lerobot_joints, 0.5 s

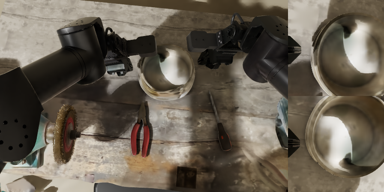R joints -81 -34 98 -65 -24 19 61, 591 -176 56, 7 31 -95, 99 6 9, 0. L joints 76 169 40 -67 74 21 -38, 573 65 57, 9 -27 -96, -100 -5 -8, 0. Camera 232 20 883, 29 -1 -96, -2 -100 0
{"right_j1.pos": -80.8, "right_j2.pos": -33.6, "right_j3.pos": 97.8, "right_j4.pos": -64.7, "right_j5.pos": -24.3, "right_j6.pos": 18.7, "right_j7.pos": 61.4, "right_grip.pos": 0, "left_j1.pos": 76.3, "left_j2.pos": 169.0, "left_j3.pos": 40.3, "left_j4.pos": -67.4, "left_j5.pos": 74.5, "left_j6.pos": 21.0, "left_j7.pos": -38.0, "left_grip.pos": 0}

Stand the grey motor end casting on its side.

{"right_j1.pos": -78.0, "right_j2.pos": -32.0, "right_j3.pos": 97.6, "right_j4.pos": -64.5, "right_j5.pos": -26.6, "right_j6.pos": 24.7, "right_j7.pos": 59.1, "right_grip.pos": 0, "left_j1.pos": 86.3, "left_j2.pos": 173.1, "left_j3.pos": 43.2, "left_j4.pos": -51.8, "left_j5.pos": 67.0, "left_j6.pos": 16.0, "left_j7.pos": -47.4, "left_grip.pos": 0}
